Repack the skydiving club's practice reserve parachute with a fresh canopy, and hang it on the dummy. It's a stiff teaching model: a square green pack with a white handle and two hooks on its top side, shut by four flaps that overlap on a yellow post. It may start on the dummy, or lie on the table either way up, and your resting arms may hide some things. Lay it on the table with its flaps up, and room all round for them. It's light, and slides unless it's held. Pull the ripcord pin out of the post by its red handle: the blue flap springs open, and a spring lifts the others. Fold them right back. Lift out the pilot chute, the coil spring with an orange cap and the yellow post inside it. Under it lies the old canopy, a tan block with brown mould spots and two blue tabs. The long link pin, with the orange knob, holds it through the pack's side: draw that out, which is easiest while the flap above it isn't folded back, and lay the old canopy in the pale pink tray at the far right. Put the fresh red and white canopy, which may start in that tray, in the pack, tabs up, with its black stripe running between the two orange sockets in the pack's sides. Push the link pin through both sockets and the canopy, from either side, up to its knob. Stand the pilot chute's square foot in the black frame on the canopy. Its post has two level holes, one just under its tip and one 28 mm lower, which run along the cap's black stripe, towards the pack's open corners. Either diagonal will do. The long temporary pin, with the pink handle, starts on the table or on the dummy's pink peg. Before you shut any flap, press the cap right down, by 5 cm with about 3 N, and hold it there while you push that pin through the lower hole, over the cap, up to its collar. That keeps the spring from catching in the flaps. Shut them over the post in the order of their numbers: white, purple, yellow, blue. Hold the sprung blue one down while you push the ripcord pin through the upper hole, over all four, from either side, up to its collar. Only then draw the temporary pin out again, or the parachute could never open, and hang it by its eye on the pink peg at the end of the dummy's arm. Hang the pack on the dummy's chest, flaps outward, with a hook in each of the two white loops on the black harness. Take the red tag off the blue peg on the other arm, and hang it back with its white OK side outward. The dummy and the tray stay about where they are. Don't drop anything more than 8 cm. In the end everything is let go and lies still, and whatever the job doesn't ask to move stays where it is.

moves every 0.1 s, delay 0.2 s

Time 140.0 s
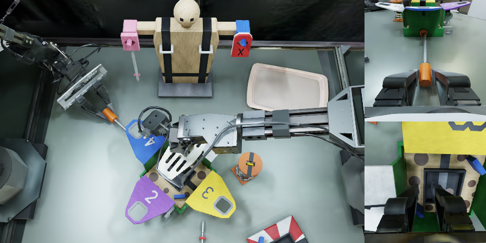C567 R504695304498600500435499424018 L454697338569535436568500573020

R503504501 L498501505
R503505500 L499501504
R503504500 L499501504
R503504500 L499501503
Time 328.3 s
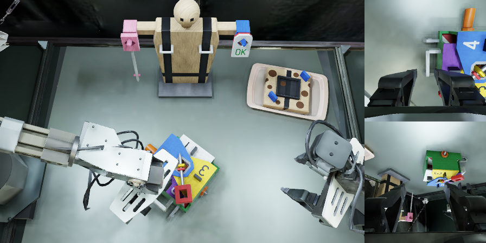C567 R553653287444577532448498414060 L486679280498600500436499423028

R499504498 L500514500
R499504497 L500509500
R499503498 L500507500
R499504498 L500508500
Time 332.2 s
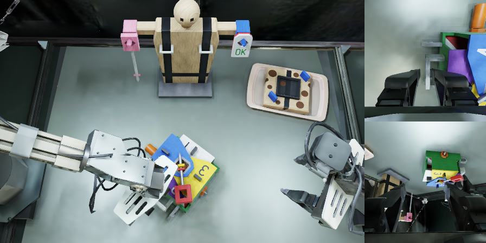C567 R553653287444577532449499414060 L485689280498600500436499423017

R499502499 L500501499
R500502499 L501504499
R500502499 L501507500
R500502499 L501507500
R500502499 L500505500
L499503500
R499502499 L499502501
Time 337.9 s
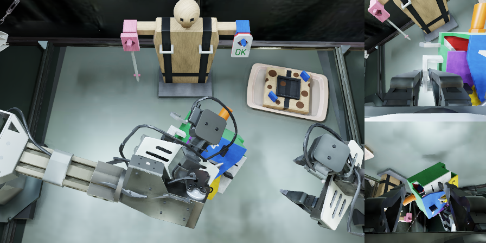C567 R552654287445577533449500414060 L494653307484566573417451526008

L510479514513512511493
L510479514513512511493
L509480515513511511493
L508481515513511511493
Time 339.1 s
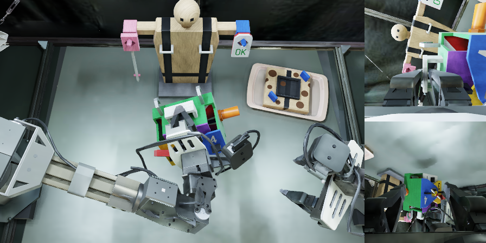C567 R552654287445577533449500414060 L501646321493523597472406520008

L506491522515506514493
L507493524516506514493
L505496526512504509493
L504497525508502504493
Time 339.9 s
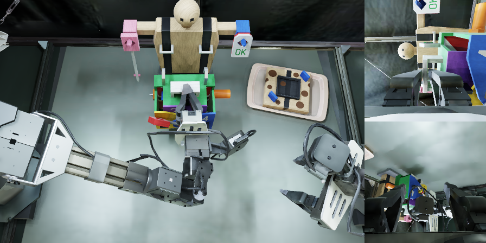C567 R552654287445577533449500414060 L504648336500499600502400499008

L502494510503501497493
L502493510503501497493
L501492510502501497493
L501493509502501497493
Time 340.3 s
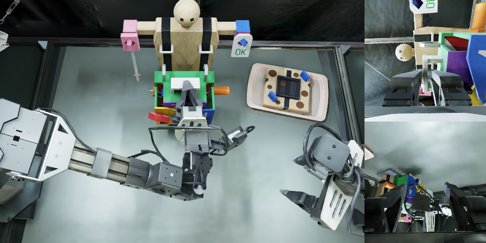C567 R552654287445577533449500414060 L504650339500498600503400498008

L501493509502501497493
L501491507503501497493
L501490504503500497493
L501490502503500497493
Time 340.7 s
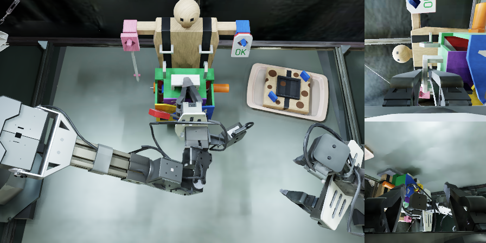C567 R552654287445577533449500414060 L504651341500499600503400499008

L501489501502501497493
L501488501502501496493
L501488501502501496493
L501487501502500496493
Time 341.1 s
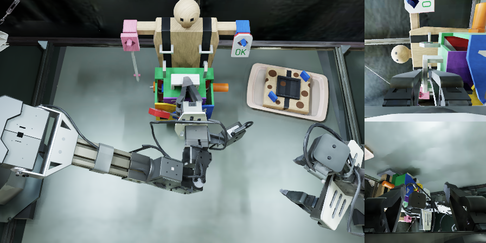C567 R552654287445577533449500414060 L504651342500499600504400498008

L501487501502500497493
L501487501503500497493
L501487501502500496493
L501487501502501496493
L502487501502501496492
L501487501502501496493
L501487501502500496493
L501487501502500496493
L501487501503500497492
L501487501503500497493
L501487501502501496493
L502487501502501496493
L502487501502501496493
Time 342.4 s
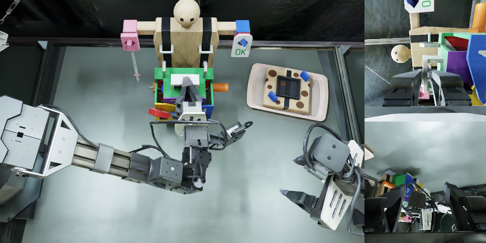C567 R552654287445577533449500414060 L504652342500498600504400498008

L501487501502500496493
L501487501502500496493
L501487501502501496492
L501487501502500496493
L501487501502500496492
L501487501503500496493
L501485504502500496493
L502484507502500496493
L502483510502500496493
L502481510502500495493
L502481508503500495493
L503480507502500495492
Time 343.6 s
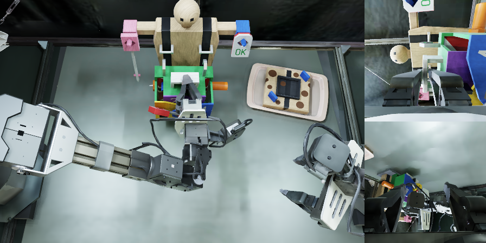C567 R552654287445577533449500414060 L504652343500499600504400499008

L504479507502501495493
L504479507502501495493
L503479505502500494493
L502479503502500494493
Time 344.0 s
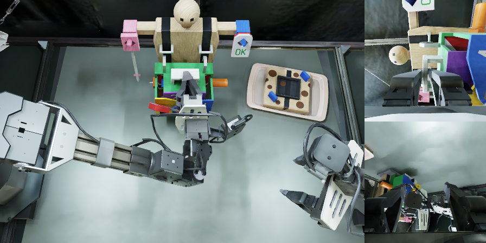C567 R552654287445577533449500414060 L504652345499499600505400499008

L503479501503501494493
L502479502503501495493
L502480501503501495492
L502480501502500495493
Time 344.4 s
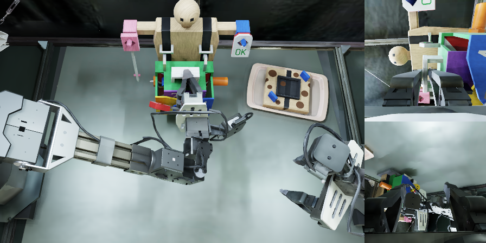C567 R552654287445577533449500414060 L504651346499499600504400499008

L502480501502500495493
L501480501502500495493
L501481501502500494493
L501480501502500494493
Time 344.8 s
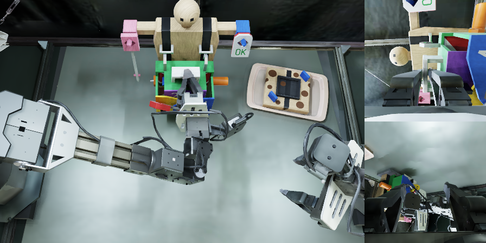C567 R552654287445577533449500414060 L504651346499499600505400499008

L501481501502500494493
L501481501502500494493
L502481501502501494492
L501481501502500494493
L501480501502500494493
L501481502502500494493
L501480501502500494493
L501480501502500494493
L501481501502500494493
L501481501502500494493
L501481501502500494492
L501480501502500494493
L501481501502500494493
L501482501502501495493
L501483501502501495493
L501478501502500495492
L501475501502500496493
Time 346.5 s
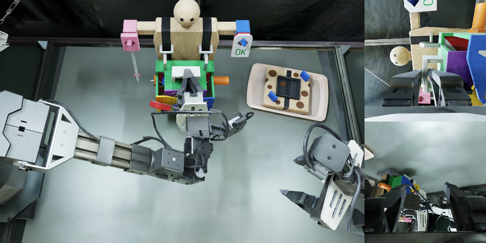C567 R552654287445577533449500414060 L504650346499498600504400498008

L501478501502500496493
L500481501502500496493
L500485501502501496493
L500487501501501496493
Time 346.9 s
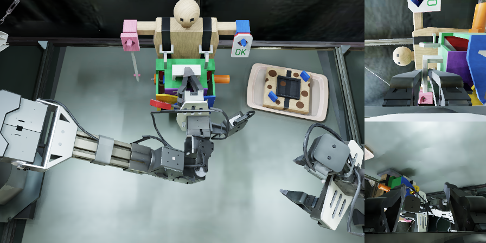C567 R552654287445577533449500414060 L504649346499498600504400498008

L500487501502501496493
L500488501502500496493
L500490501501500496493
L499493500501500496493
L499496500501500497493
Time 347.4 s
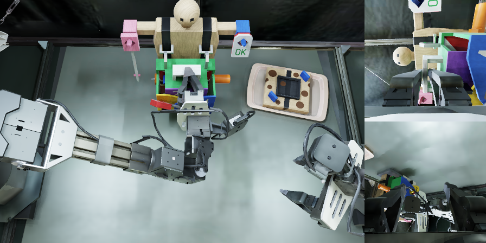C567 R552654287445577533449500414060 L505649346500498600503400498008

L499499500502500497493
hold
L500499500
L500499500
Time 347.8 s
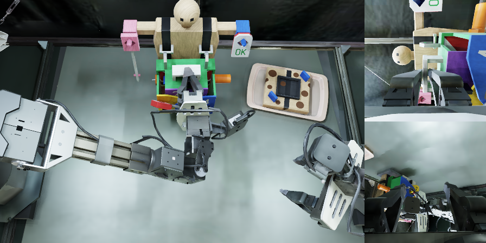C567 R552654287445577533449500414060 L504649346499498600500400498008

L500497500
L499497501
L500497500
L500496500
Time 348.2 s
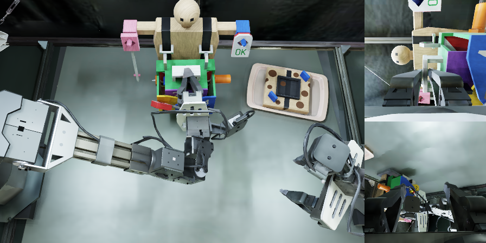C567 R552654287445577533449500414060 L504650346499498600500400498008

L500496500
L500496500
L500496501
L500496500
L500497500
L500497501
L500497501
L500497500
L500497500
L500497500
L500497501
L500497500
L500497500
L500497501
L500497500
L501497500
L500497500
L501497500
L501497500
L501496500
L500497500
L500497500
L500497500
L500496502
L501495504501501500492
L501494505
L501494506
L500494508
L500494508
L500494508
L500494508
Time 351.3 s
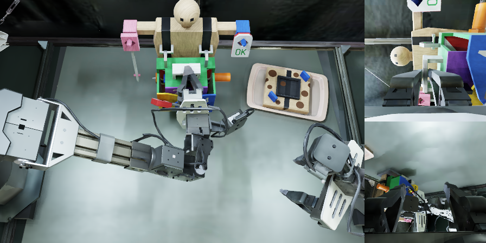C567 R552654287445577533449500414060 L504650348500498600501400498008

L500494508
L500494509
L499494509
L498494510
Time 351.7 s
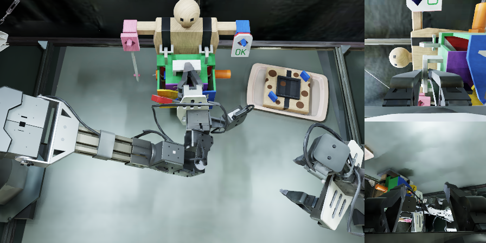C567 R552654287445577533449500414060 L505650350500498600501400498008

L499495507
L500493504
L501494501
L501493501
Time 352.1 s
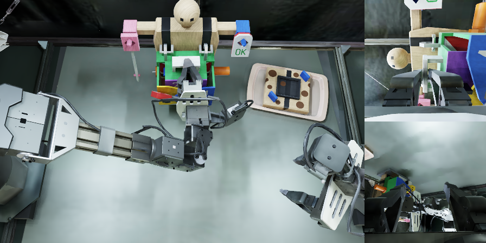C567 R552654287445577533449500414060 L504650353499498600501400498008

L501493500
L501493500
L500494501
L500494501
L499495501
L499495501
L499495501
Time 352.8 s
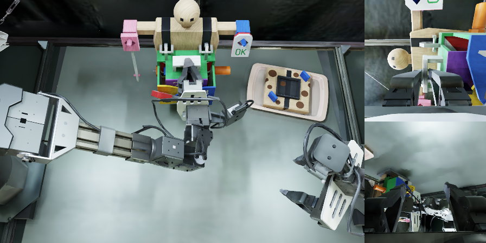C567 R552654287445577533449500414060 L505650353500497600501400497008

L499495501
L499495501
L500495500
L500496500
L500498500
L500498500
L500498500
L500498500
L500498500
L500498500
L500498500
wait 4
L499504501
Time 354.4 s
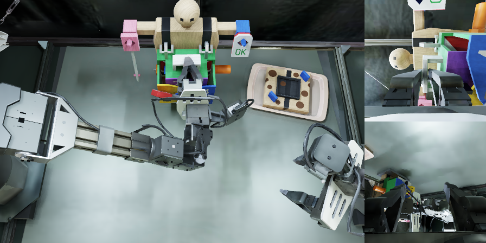C567 R552654287445577533449500414060 L505649353500497600500400497008

L500508501
L500508501
L500511500
L500514500500501501492
L500516501
L500518501
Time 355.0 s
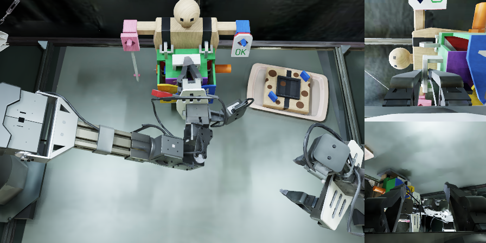C567 R552654287445577533449500414060 L504649353500497600499400497008

L500519501
L500520500
L501517500
L501514500
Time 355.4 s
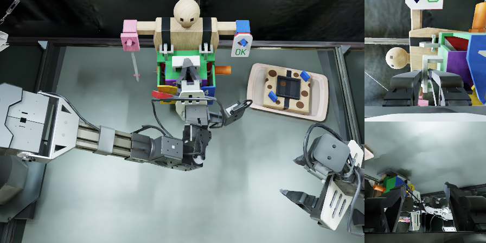C567 R552654287445577533449500414060 L504651353501497600498400497008

L500512500
L500512500
L500512500
L501511500
L501511500
L500509500
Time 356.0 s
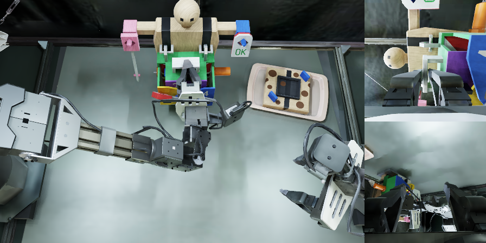C567 R552654287445577533449500414060 L504652353501497600498400497008

L500508500
L500508500
L500507500
L500508500
L500508500
L500506500
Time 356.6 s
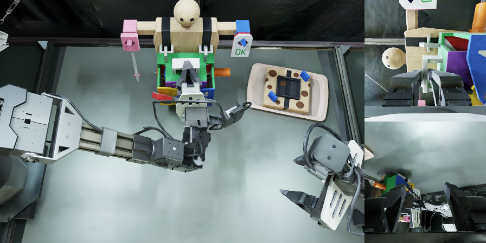C567 R552654287445577533449500414060 L504653353501497600499400497008

L500504500
L500503500
L500503500
L500502500
L500502500
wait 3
L500501500500500500514
L500501500500500500510
L500501500500500500507
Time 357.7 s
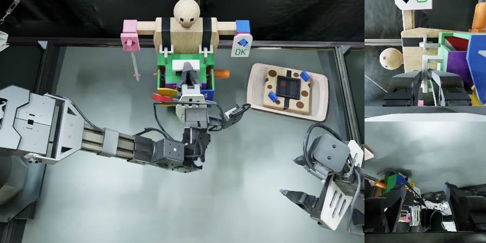C567 R552654287445577533449500414060 L504655353501497600500400497009

L499502500
L499503500
L499503500
L500503485
L499504470
L501504471
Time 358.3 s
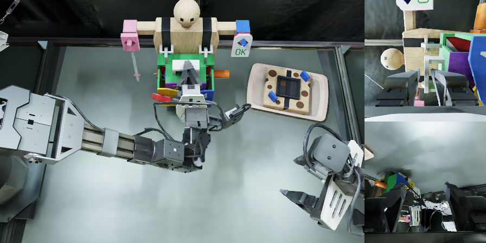C567 R552654287445577533449500414060 L504654353501496600500400496017

L502505465
L500504463
L499504472
L495499469
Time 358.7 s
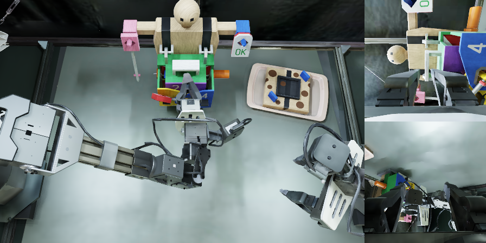C567 R552654287445577533449500414060 L504654344501495600500400495017

L488496467
L489496475
L482489478
L473484481
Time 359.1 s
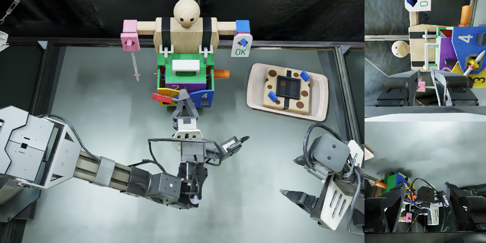C567 R552654287445577533449500414060 L502654334501495600501400495017

L477486486
L477487486
L476488487
L476487487
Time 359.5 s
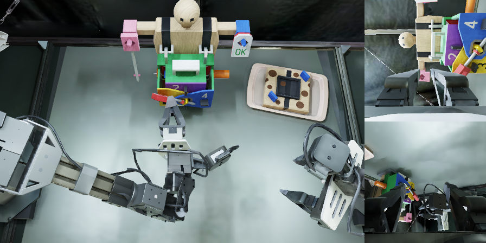C567 R552654287445577533449500414060 L495650328501495600500400495017

L484491490
L486493492
L487495492
L487494492
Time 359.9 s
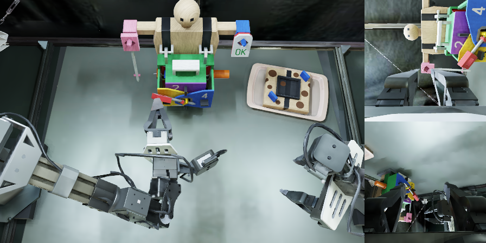C567 R552654287445577533449500414060 L489646325501495600500400495017

L488495493
L489496494
L490497494
L490497494
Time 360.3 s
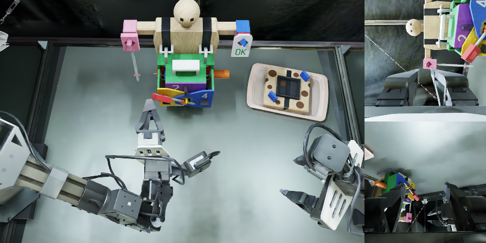C567 R552654287445577533449500414060 L485644324501495600500400495017

L491497494
L493497495
L495499496
L497500497
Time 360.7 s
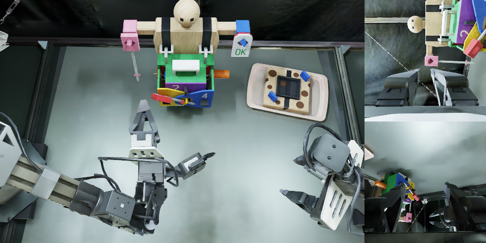C567 R552654287445577533449500414060 L482643322501495600500400495017

L497501498
L497501498
L498501497
L498501497
L497501497
L498501497
L498501498
L498501498
L498501498
L498501498
L498501497
L498501497
L498501498
L498501498
L498501498
L498501498
L498501498
L498501498
L498501498
L499501498
L499500498
L499500498
